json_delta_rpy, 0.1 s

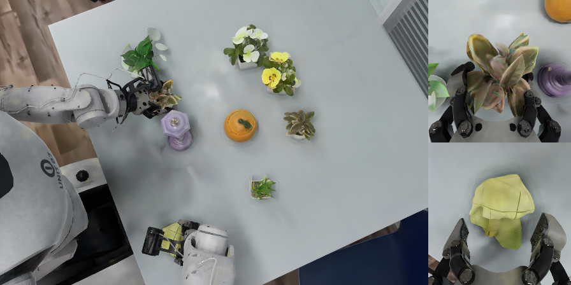R 265 -196 25, -28 21 -94, 59 80 0, 103. L 383 209 55, 81 -2 -59, -2 -100 0, 67. Camera 348 -233 1191, 10 22 -97, 91 -41 0

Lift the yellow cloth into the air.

{"right": {"position": {"x": 0.0, "y": 0.1, "z": -2.0}}, "left": {"position": {"x": -1.3, "y": 0.5, "z": -5.2}, "grip": 0.22}}
